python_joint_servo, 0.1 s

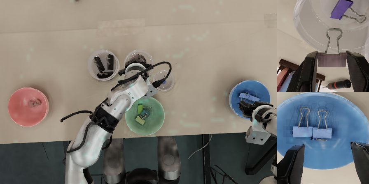R joints -83 -84 67 34 -80 -79 3, 272 -348 82, 18 -12 -98, 20 98 -8, 49. L joints -100 18 -80 52 26 -15 -60, 422 4 80, 48 1 -88, -45 86 -23, 31. Camera 338 -4 722, -2 1 -100, -3 -100 -1
right.servo_j([-1.451, -1.462, 1.174, 0.585, -1.394, -1.386, 0.056])
right.gripper.move(0.049)
left.servo_j([-1.751, 0.315, -1.399, 0.911, 0.451, -0.253, -1.049])
left.gripper.move(0.031)

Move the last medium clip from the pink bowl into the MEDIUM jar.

right.servo_j([-1.447, -1.462, 1.182, 0.589, -1.397, -1.388, 0.057])
right.gripper.move(0.050)
left.gripper.move(0.000)
